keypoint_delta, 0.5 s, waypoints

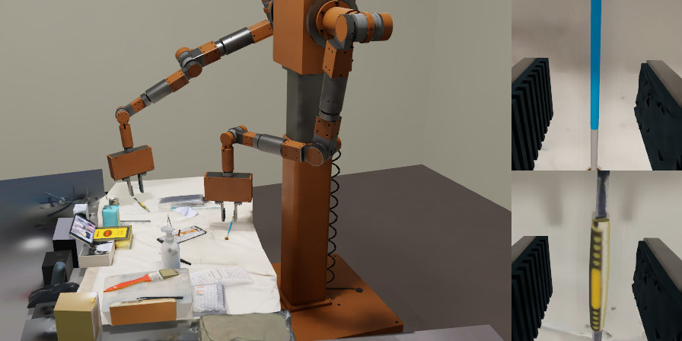R -451 829 2047, 9 100 3, 84 -9 54, 32. L -90 838 1830, 1 100 9, 100 0 -10, 32. Base. Camera 887, 0 34 94, 100 0 0

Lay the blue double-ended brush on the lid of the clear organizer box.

R500500500 L502535506498501498507501498 B500500500
